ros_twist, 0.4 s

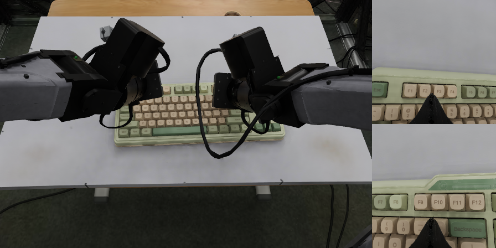R 354 -127 84, 62 15 -77, 3 -99 -16, 0. L 358 46 116, 68 -15 -72, 3 -97 23, 0. Camera -15 -25 589, 49 -2 -87, -2 -100 2

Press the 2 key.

right_twist: {linear: {x: -0.012, y: -0.007, z: -0.023}, angular: {x: -0.04, y: 0.05, z: -0.01}}
right_gripper: {position: 0.000}
left_twist: {linear: {x: -0.009, y: 0.008, z: -0.024}, angular: {x: 0.05, y: 0.06, z: 0.00}}
left_gripper: {position: 0.000}
